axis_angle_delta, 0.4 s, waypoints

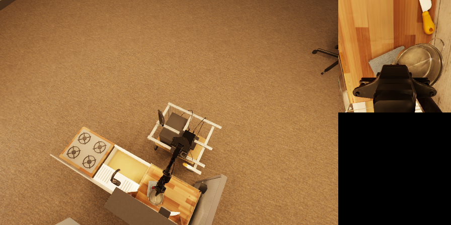R 319 -14 84, 17 0 -99, 99 -1 17, 4. Camera 331 63 1338, -39 -21 -90, -47 88 0

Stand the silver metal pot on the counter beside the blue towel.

position: 1.3 -5.4 -0.6; rotation: -0.03 -0.05 1.00 7.4; gripper: 0.0
